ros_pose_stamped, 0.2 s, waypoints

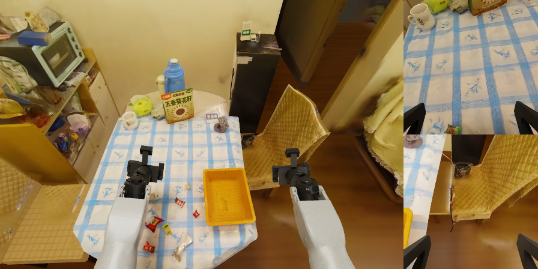R 600 -292 239, 79 -10 -61, -1 -99 15, 89. L 609 277 243, 81 6 -59, -4 -99 -15, 89. Base. Head 0 49. Camera 157 58 953, 66 0 -75, 0 -100 0
right_pose: {position: {x: 0.6005, y: -0.2924, z: 0.2393}, orientation: {x: 0.896, y: 0.029, z: 0.437, w: 0.068}}
right_gripper: {position: 0.0893}
left_pose: {position: {x: 0.6094, y: 0.2774, z: 0.2427}, orientation: {x: -0.889, y: 0.052, z: -0.451, w: 0.058}}
left_gripper: {position: 0.0894}
base: {forward: 0.0000, left: 0.0000, turn_left: 0.000}
head: {pan: 0.000, tilt: 0.851}

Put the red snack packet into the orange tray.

left_pose: {position: {x: 0.6094, y: 0.2775, z: 0.2427}, orientation: {x: -0.889, y: 0.052, z: -0.451, w: 0.058}}
left_gripper: {position: 0.0891}
base: {forward: 0.0093, left: -0.0040, turn_left: 0.000}
